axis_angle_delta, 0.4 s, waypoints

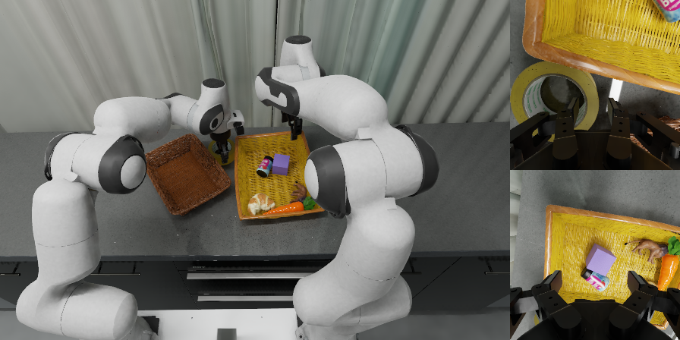R 580 -224 204, 0 0 -100, -97 -25 0, 85. L 605 17 52, -3 0 -100, -97 -25 3, 38. Camera -218 -88 982, 62 -1 -78, -4 -100 -1

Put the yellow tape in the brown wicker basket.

right position: 0.0 0.0 0.0; rotation: -0.40 -0.20 -0.89 0.1; gripper: 8.5
left position: 0.4 -0.3 -2.0; rotation: -0.11 -0.94 0.32 1.6; gripper: 3.8
